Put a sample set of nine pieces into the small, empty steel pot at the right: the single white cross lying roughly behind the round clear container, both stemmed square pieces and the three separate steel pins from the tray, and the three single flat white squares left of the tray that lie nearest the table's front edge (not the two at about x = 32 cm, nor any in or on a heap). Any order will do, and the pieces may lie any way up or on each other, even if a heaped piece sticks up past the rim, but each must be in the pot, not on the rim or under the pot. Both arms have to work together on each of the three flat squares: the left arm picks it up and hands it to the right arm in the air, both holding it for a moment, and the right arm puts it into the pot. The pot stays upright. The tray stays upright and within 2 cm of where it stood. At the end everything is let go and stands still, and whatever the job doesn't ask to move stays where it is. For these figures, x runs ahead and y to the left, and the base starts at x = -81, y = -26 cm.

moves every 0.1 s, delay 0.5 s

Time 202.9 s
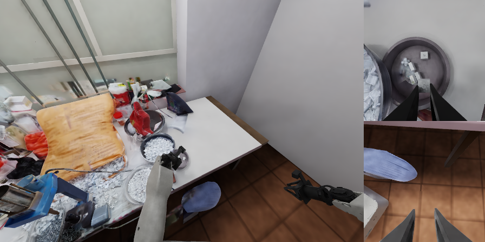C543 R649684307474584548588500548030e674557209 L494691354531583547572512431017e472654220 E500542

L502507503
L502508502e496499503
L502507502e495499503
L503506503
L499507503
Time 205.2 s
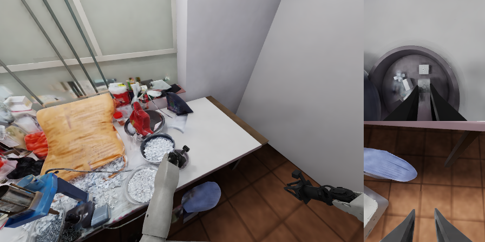C543 R649684307474584548588500548030e674557209 L500699361529584547573512433017e475653227 E500542

L499504499
L500503500
L499504500e493500501
L499505499e492500501
L497504500
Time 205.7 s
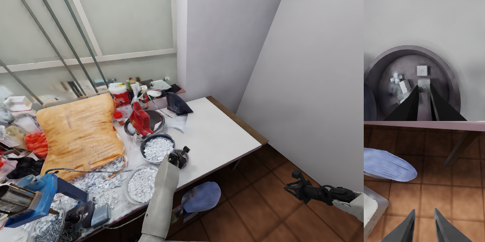C543 R649684307474584548588500548030e674557209 L500702360529584546572513432017e473653227 E500542

L497505500
L499504500
L500504500
L501502500
hold
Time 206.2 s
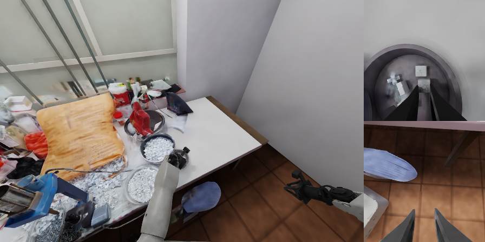C543 R649684307474584548588500548030e674557209 L500704361529584546572513432017e472653227 E500542

hold
hold
hold
hold
L500500499500500500514
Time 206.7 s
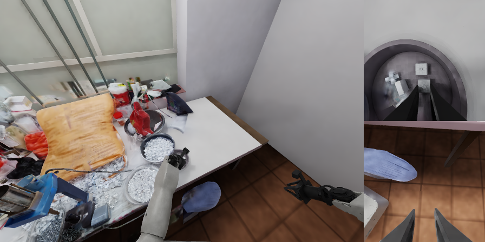C543 R649684307474584548588500548030e674557209 L499706360528584546572513432017e472653227 E500542

L500499500500500500511
L500499499500500500509
hold
hold
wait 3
L500488497
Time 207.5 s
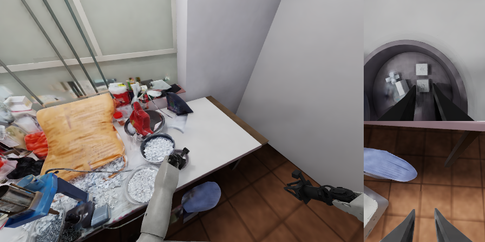C543 R649684307474584548588500548030e674557209 L499706361528584546572513432026e472653227 E500542

L499477495
L495461489
L491453484
L480464479
L473480476500501500500
L471492472
L479498481e499500481
L480499482500500500500e505500480
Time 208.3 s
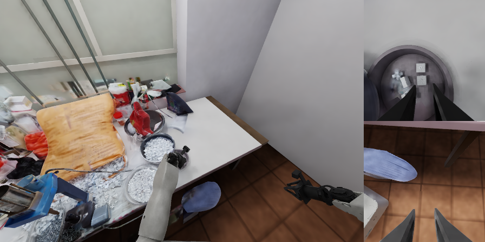C543 R649684307474584548588500548030e674557209 L499692357530584546572512432026e469654223 E500542

L482497479501501498500
L479496473500502497500
L481502479
L475502482500500501500e498499482
L476499479500502499500e500498479
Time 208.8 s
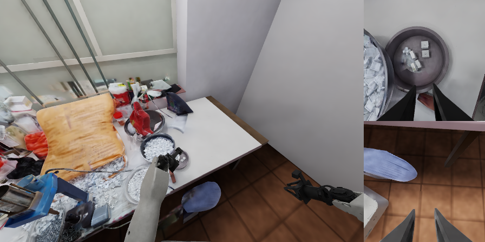C543 R649684307474584548588500548030e674557209 L486687348529584546572512432026e460655214 E500542

L476497474
L483501480
L481501480500501499500
L477498479
L471497475501501499500
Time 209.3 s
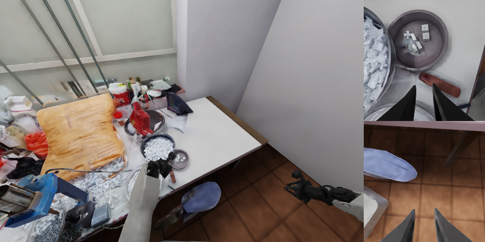C543 R649684307474584548588500548030e674557209 L477686338533583545570510430026e458655205 E500542

L478502480
L481502480499501499500
L479498478499502499500e495495483
L473496474500502499500e492494479
L478500482
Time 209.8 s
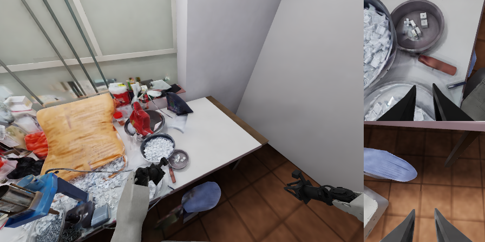C543 R649684307474584548588500548030e674557209 L466685328536582545570509429026e456654196 E500542

L482502480499501499500
L480499478
L471497474500501499500
L478501480
L482501481500502499500
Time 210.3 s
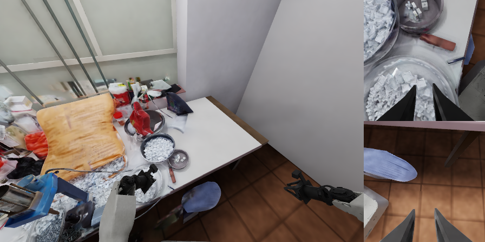C543 R649684307474584548588500548030e674557209 L454686318537582544569507428026e451652187 E500542

L480498479
L472498474500501499500
L478501480
L483501481499502499500e486491485
L480498479e485490484
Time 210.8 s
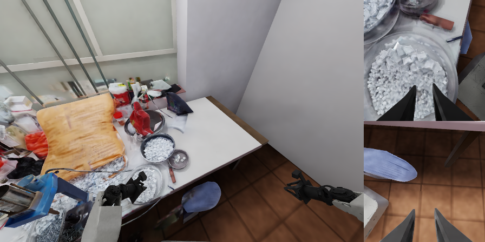C543 R649684307474584548588500548030e674557209 L445686309541581543567505426026e447649179 E500542

L471498474500502499500
L476501479
L484501481
L481500479499502499500
L473499474499502498500
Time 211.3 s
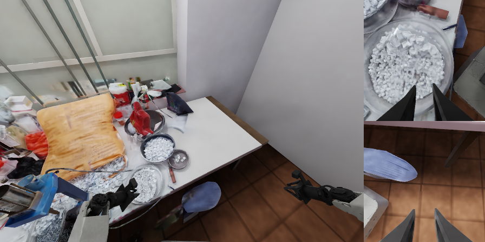C543 R649684307474584548588500548030e674557209 L436684300545578543565503424026e443646172 E500542

L478502480
L481502481
L480500479500501499500
L472499474500501498500
L478502479e488489488
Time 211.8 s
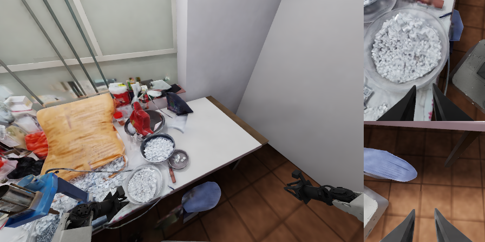C543 R649684307474584548588500548030e674557209 L422684290546578542564503423026e438642166 E500542

L481501481e488489488
L478499479
L472499475
L478501481498499500500
L482502482498498499500
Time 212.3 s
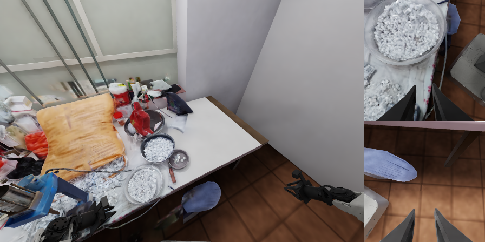C543 R649684307474584548588500548030e674557209 L411685279548578541564501423026e434639160 E500542

L478500480499497499500
L471499476499496500500
L478501480498497501500
L482502482498496501500
L478501480498494500500
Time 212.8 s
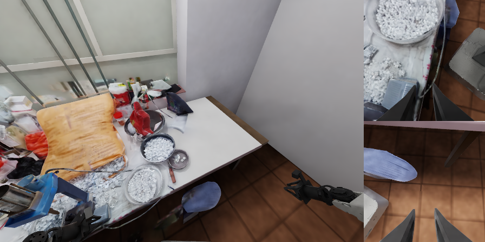C543 R649684307474584548588500548030e674557209 L402684271549578540564500423026e431634155 E500542

L471500477498492501500
L479502481498494501500
L482503481498495500500
L478501480499493500500e508501499
L470500476498491501500e508501499
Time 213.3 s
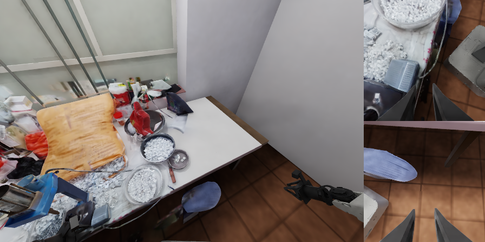C543 R649684307474584548588500548030e674557209 L390683263545578543569500428026e430632152 E500542

L480501483499494501500
L483502485498495501500
L477502481498494501500
L470501477498492501500
L478501481498494501500e503501502
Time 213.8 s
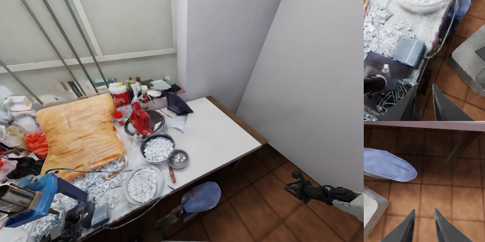C543 R649684307474584548588500548030e674557209 L375683253537580546578500438026e430630150 E500542

L479502487498499503500e497501504
L473502490498501505500
L466503488497502506500
L463502492496508508500
L465502498495514510500
